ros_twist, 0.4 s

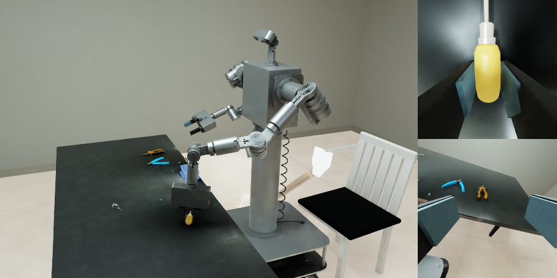R 310 -410 126, 93 -1 -37, 9 -96 27, 82. L 561 394 16, 7 -3 -100, -91 41 -8, 25. Camera 943 1679 854, -32 -88 -34, -94 34 0

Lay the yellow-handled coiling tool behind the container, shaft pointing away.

right_twist: {linear: {x: 0.000, y: 0.000, z: 0.000}, angular: {x: 0.00, y: 0.00, z: 0.00}}
right_gripper: {position: 0.082}
left_twist: {linear: {x: -0.002, y: -0.001, z: 0.022}, angular: {x: 0.00, y: 0.00, z: 0.00}}
left_gripper: {position: 0.000}
